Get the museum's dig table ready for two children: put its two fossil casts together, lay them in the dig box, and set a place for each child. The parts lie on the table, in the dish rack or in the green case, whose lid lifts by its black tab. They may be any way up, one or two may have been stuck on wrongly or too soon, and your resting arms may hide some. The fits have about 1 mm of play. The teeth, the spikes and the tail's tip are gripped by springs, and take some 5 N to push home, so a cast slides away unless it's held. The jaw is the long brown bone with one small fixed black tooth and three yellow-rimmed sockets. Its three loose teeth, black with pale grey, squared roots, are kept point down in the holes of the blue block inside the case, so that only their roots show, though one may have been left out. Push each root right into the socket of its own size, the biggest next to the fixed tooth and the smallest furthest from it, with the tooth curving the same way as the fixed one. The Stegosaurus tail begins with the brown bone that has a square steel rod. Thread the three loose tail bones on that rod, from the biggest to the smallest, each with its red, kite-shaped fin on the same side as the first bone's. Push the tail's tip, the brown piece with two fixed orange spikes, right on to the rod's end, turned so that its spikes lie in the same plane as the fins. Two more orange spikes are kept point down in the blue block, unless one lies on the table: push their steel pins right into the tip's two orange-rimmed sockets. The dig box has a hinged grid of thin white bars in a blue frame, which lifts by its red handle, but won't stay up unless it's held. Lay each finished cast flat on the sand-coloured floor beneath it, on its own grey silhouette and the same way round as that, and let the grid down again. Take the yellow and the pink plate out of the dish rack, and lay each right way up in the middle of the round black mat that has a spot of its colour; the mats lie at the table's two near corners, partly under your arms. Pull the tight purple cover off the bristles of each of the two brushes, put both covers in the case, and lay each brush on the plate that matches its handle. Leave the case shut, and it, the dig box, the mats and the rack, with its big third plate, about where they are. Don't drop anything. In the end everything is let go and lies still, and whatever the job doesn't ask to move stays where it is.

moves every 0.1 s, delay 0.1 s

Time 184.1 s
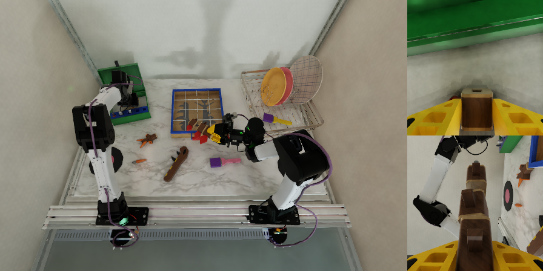C559 R506672358401502515502600500022 L408704421494587549599501510025

L500500500500500500476
L500500500500500500476
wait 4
R499493502516504499490 L503478497500502501490
R499486503532507497490 L506456494500503502490
R498484504543509495490 L516452485499511500490
R499482505549510494490 L525454476499519499490
R500485505549511493490 L531456474503526500490
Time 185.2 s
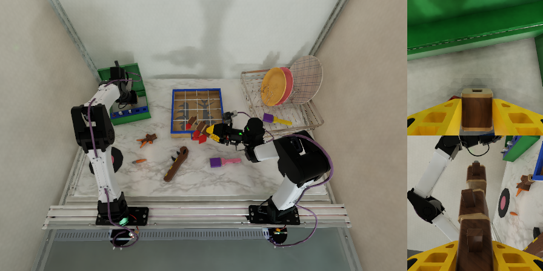C559 R505670358402501517505597523022 L409698421495588548600501508025

R500489506549512492490 L533456478509530501490
R500490506549512491490 L534462477509533502490
R500488506549513490490 L534465479510534503490
R501486506550513490490 L534468476509534503490
R501485506550513489490 L534470470507535502490
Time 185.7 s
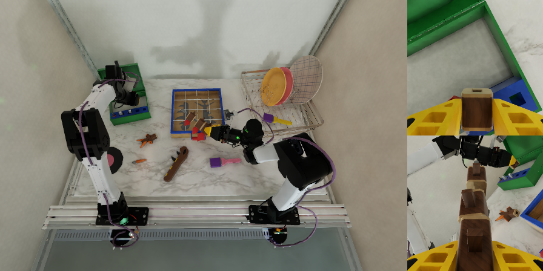C559 R504668359403500526518571568022 L416689413509586550597503477025

R501486506549513488490 L534468470507535502490
R502487506549514488490 L534467470508535502490
R502487506548514487490 L534470468507535501490
R503487506548515487490 L535472465506535501490
R503485506548515486490 L535467467507535502490
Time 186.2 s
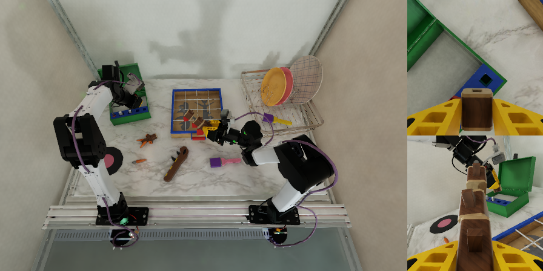C559 R502665361406497534533523592022 L424681406524583550582510444025

R503484506547515486490 L534461469509535502490
R503484506547516485490 L535462467509536502490
R503484506546516484490 L534462466508536501490
R503484506546516484490 L534462465508535501490
R504482507546517484490 L534461464508535501490
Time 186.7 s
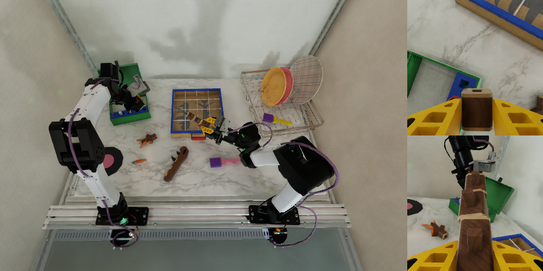C559 R501662362410494543542468585022 L432674399538581544556518419025

R504480508546517483490 L534463462508535500490
R503477508546518483490 L533463461508535500490
R502475509546518483490 L532469461506535500490
R502471509546519483490 L532473461504535500490
R502472510545519483490 L532473460504535499490
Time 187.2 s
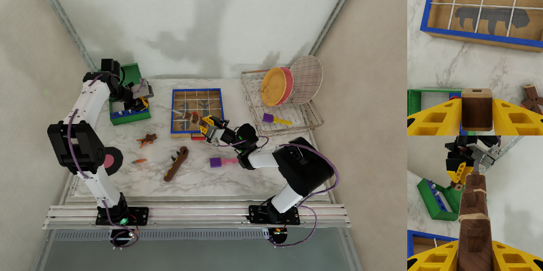C559 R500660363414491551538423551022 L440667392549580534522526406025

R502473511544519482490 L532475459503534499490
R502476511543519481490 L532478458501534499490
R502480511542520480490 L532480457500534500490
R502483511540520479490 L533485456499528501490
R501486512538520479490 L533491454497522502490
